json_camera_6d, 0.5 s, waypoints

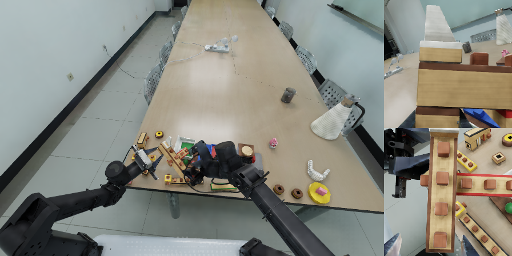R -10 153 639, -76 10 64, 58 -33 74, 51. L -134 98 709, 76 -55 34, 62 77 -14, 31. Camera 820, 2 -67 -74
{"right": {"position": [-0.010, 0.153, 0.639], "rotation": [-0.287, -0.939, -0.189, 0.582, -0.328, 0.744], "gripper": 0.051}, "left": {"position": [-0.134, 0.098, 0.709], "rotation": [0.180, -0.316, -0.931, 0.621, 0.771, -0.141], "gripper": 0.031}}

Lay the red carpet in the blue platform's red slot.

{"right": {"position": [-0.009, 0.151, 0.642], "rotation": [-0.285, -0.940, -0.187, 0.595, -0.326, 0.735], "gripper": 0.052}, "left": {"position": [-0.134, 0.097, 0.707], "rotation": [0.174, -0.310, -0.935, 0.622, 0.770, -0.139], "gripper": 0.000}}
